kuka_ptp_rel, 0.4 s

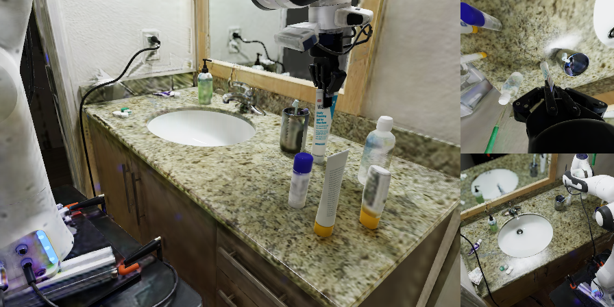R joints -13 20 -9 -101 1 129 10, 632 -250 164, 15 -10 -98, 53 85 0, 8. Camera -89 -585 377, 67 60 -43, 68 -74 2

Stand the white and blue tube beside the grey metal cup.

PTP_REL {A1 -0.24, A2 -0.12, A3 0.23, A4 -0.18, A5 -0.05, A6 0.14, A7 -0.03}
GRIP(35.5)
